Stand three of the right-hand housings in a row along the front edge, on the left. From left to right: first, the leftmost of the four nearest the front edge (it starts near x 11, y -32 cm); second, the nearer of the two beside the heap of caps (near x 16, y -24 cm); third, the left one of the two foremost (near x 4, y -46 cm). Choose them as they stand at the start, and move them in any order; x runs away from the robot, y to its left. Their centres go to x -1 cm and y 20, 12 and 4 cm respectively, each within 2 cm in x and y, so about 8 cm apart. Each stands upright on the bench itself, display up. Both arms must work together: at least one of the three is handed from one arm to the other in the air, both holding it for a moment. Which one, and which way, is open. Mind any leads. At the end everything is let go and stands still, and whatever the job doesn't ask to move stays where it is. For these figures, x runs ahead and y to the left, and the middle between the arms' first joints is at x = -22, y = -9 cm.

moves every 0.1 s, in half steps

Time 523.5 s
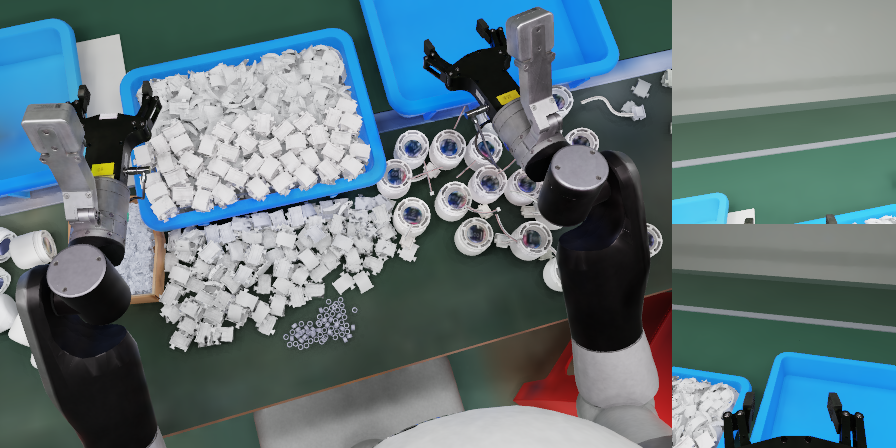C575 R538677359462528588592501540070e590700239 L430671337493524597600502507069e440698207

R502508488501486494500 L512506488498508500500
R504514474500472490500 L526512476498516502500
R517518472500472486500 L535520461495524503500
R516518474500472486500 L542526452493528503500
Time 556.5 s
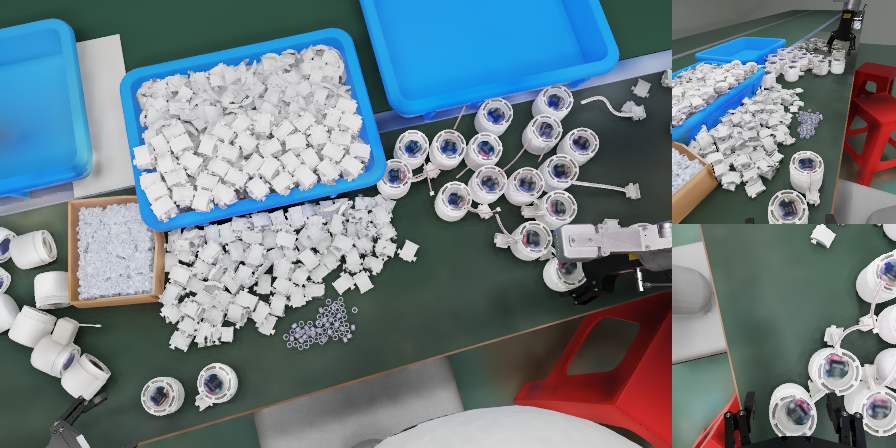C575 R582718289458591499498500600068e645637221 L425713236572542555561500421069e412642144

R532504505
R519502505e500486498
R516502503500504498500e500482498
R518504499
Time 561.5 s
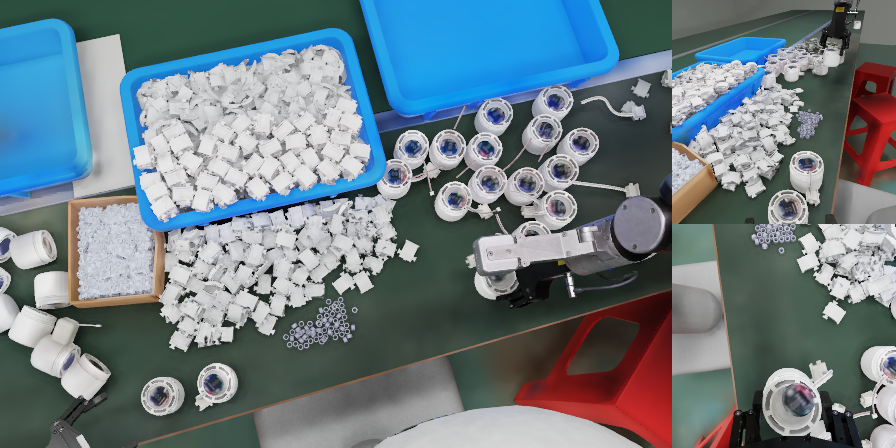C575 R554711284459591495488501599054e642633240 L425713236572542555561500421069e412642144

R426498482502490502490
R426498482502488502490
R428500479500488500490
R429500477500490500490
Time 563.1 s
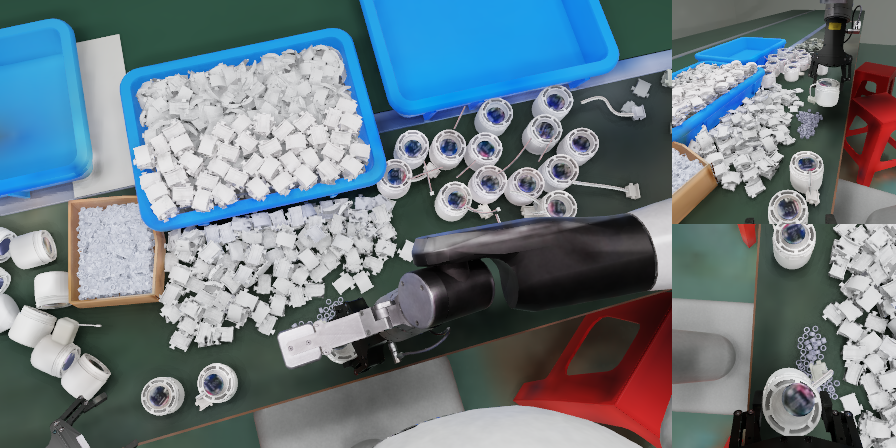C575 R499714262460591486468501595054e603647285 L425713236572542555561500421069e412642144

R431502473502492500490
R432504469500492500490
R430506467500494502490
R432506469500494502490e418498519
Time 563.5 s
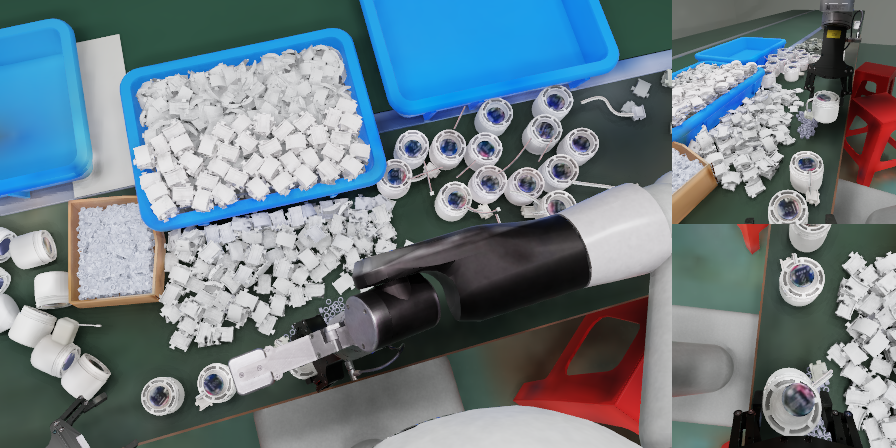C575 R486715256461591484464501593054e587651289 L425713236572542555561500421069e412642144

R442520471498494500490e426486517
R455530489
R465530488
R472524487500498502490e463486506
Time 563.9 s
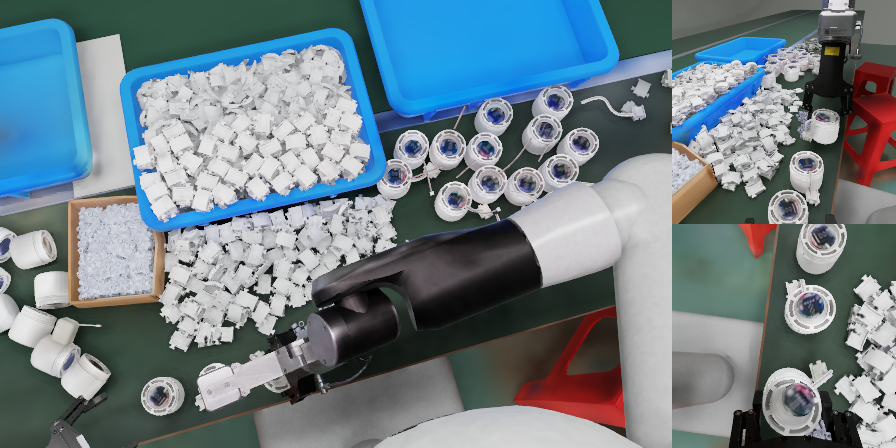C575 R478721252461591483462501593054e576651291 L425713236572542555561500421069e412642144

R477520490e466472509
R485516504
R489514502
R492514501
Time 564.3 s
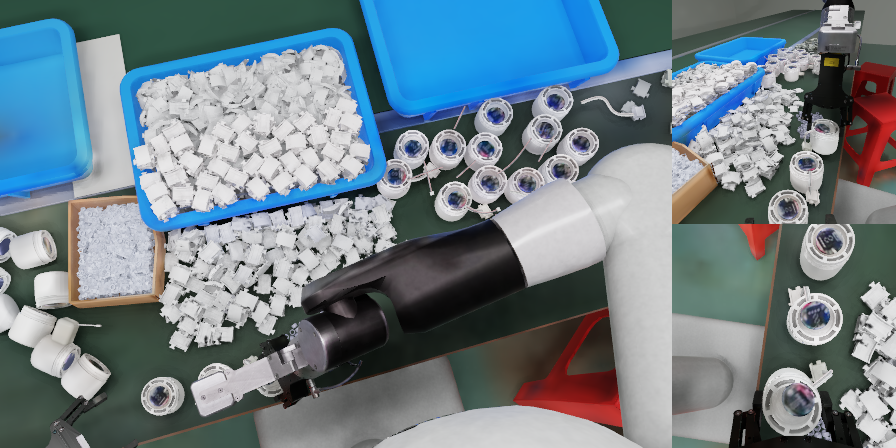C575 R476725251461591483461501592054e572648292 L425713236572542555561500421069e412642144

R492514501e481478505
R492512501e479472505
R493510509
R493508505
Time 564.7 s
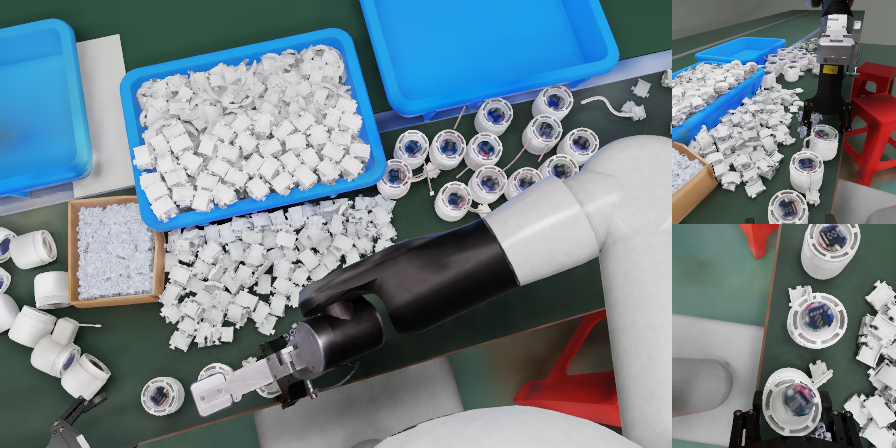C575 R475728251461591483461501592054e570645292 L425713236572542555561500421069e412642144

R493504503
R494500501e492492501
R496498501e494490501
R496498501
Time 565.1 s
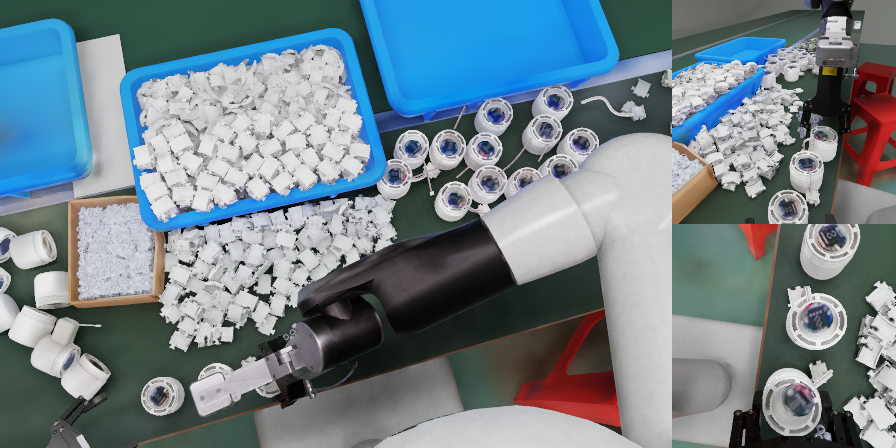C575 R474728251461591483461501592054e569645292 L425713236572542555561500421069e412642144

R498498502
hold
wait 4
R498500500500500500516
R498500500500500500516
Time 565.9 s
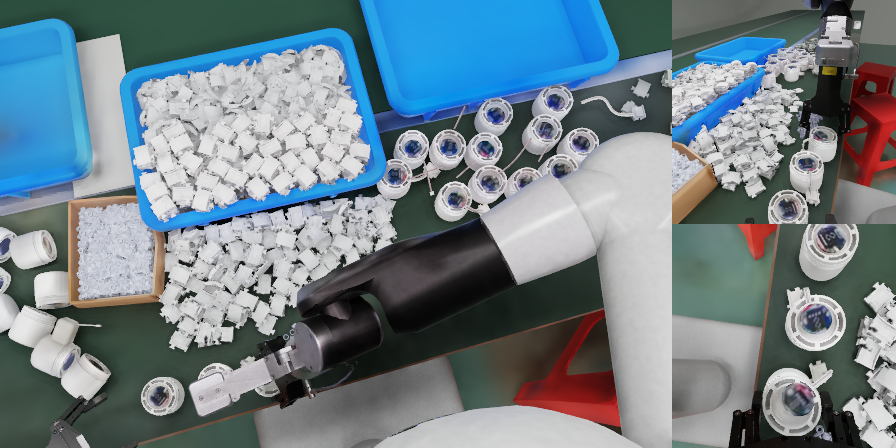C575 R474728251461591483461500592060e569644292 L425713236572542555561500421069e412642144

R500500500500500500514
hold
hold
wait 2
R504488503
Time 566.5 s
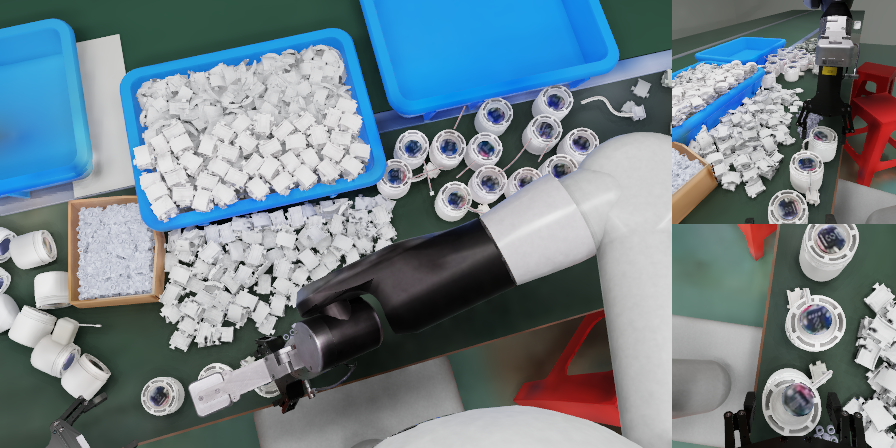C575 R474728251461591483461500592068e569644292 L425713236572542555561500421069e412642144

R508474503
R513450506
R517434507e519446507
R517424511e521434505
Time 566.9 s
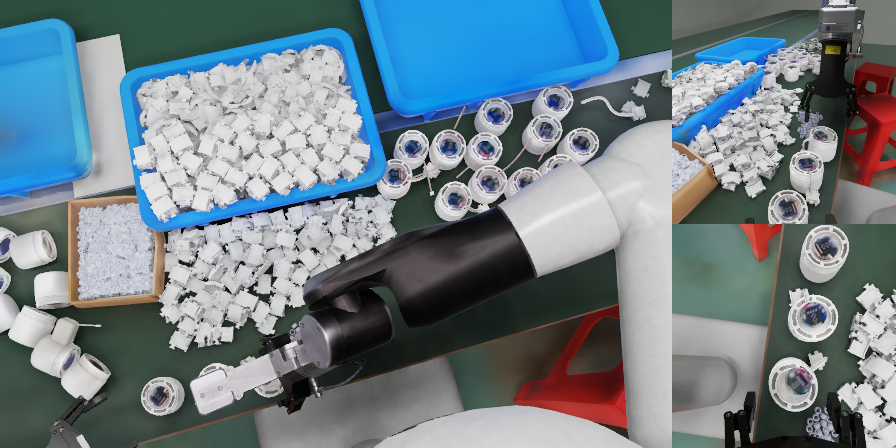C575 R477717251461591482462502592068e573637293 L425713236572542555561500421069e412642144

R518420515
R514436512
R511454510
R506478503e504464499
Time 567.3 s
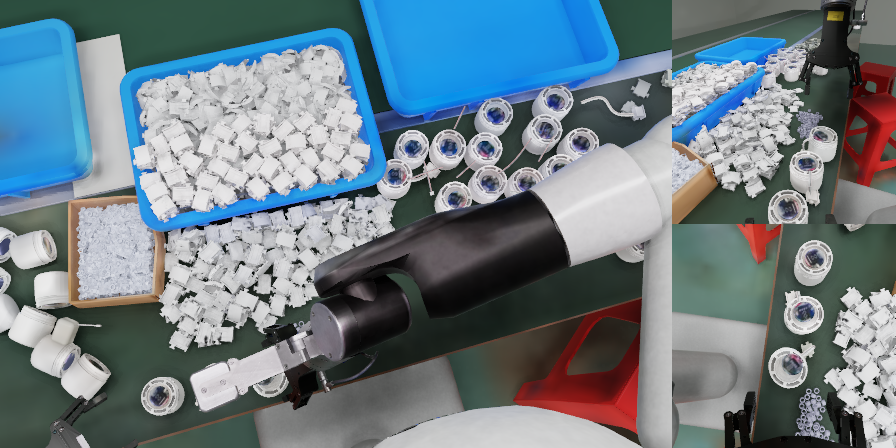C575 R479706253461590483462501592068e577629293 L425713236572542555561500421069e412642144

R502492500e496474499
hold
hold
hold
